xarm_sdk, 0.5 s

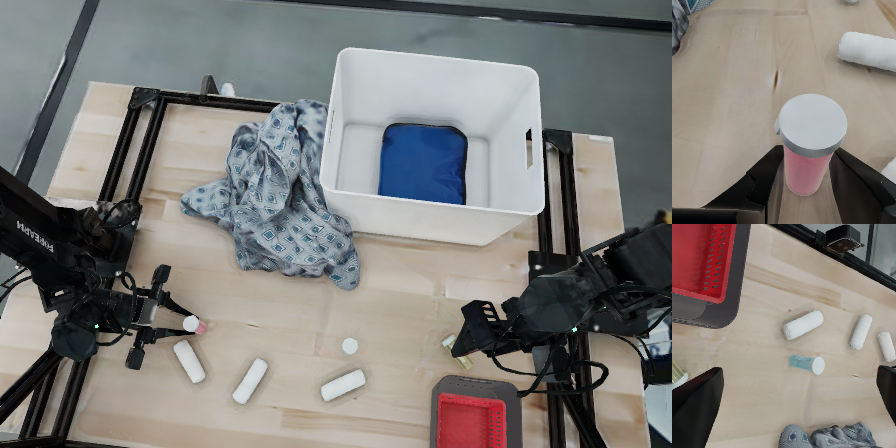R -145 -225 217, -39 51 -77, -14 79 60, 77. L -134 240 38, -4 -86 -50, -100 6 -2, 22. Camera -230 -25 873, 36 3 -93, 11 -99 2
right.set_servo_cartesian([-144.6, -225.2, 217.5, 142.0, -13.6, -159.4])
right.set_gripper_position(816)
left.set_servo_cartesian([-134.3, 240.1, 37.6, -177.4, -59.7, -95.7])
left.set_gripper_position(237)

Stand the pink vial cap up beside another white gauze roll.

right.set_servo_cartesian([-144.6, -225.1, 217.4, 142.0, -13.5, -159.4])
right.set_gripper_position(830)
left.set_servo_cartesian([-133.6, 246.8, 41.8, -176.6, -59.4, -96.7])
left.set_gripper_position(470)
